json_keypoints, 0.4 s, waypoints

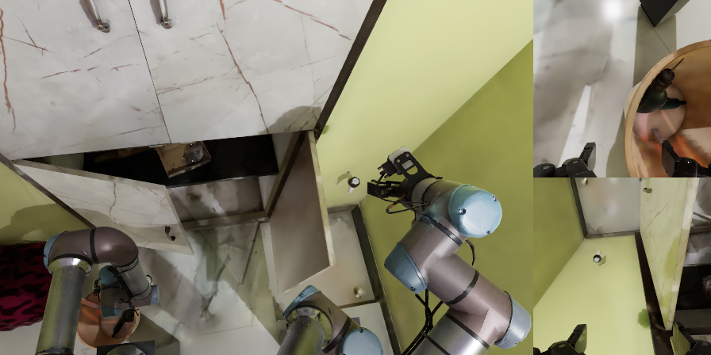R 370 -379 1212, 49 -5 -87, 3 100 -3, 87. L 298 487 125, -10 7 -99, -82 56 12, 69. Camera 102 25 1999, 35 -13 -93, -10 -99 10
{"right": {"points": [311.6, -373.7, 1316.7, 368.3, -432.7, 1214.0, 372.0, -325.7, 1210.3]}, "left": {"points": [310.1, 478.6, 244.3, 261.4, 511.8, 130.6, 334.6, 461.8, 119.7]}}

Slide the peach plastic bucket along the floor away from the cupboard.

{"left": {"points": [308.9, 481.9, 218.0, 260.4, 515.3, 104.2, 334.0, 465.2, 93.5]}}
